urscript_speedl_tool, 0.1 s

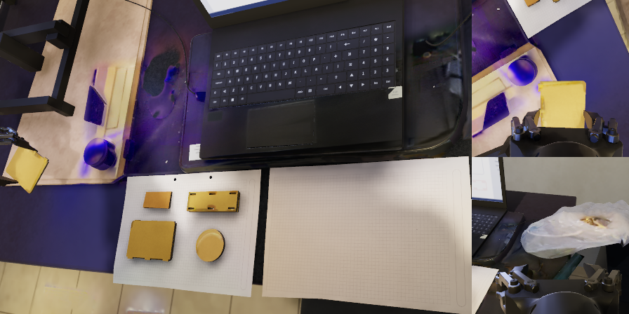R 157 539 122, -6 59 81, 100 -1 9, 89. L -787 579 300, -7 99 7, -57 2 -82, 72. Camera 716, -45 83 34, 88 48 0

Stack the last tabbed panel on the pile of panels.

speedl(in_tool([0.000, 0.000, 0.000, 0.00, 0.00, 0.00]), a=5) # right
rq_move(0) # right
speedl(in_tool([0.171, 0.017, 0.136, 0.17, -0.04, -0.45]), a=5) # left
rq_move(80) # left
